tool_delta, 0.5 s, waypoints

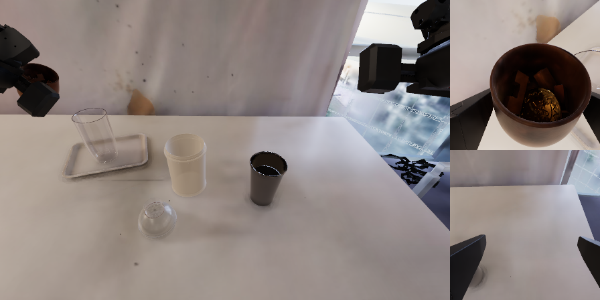R 287 139 358, -2 62 78, 100 3 0, 86. L -423 200 473, -6 56 83, 78 55 -31, 71. Camera 461, 2 63 78, 100 -3 0

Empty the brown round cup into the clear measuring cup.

R500500500 L506481507501499506493
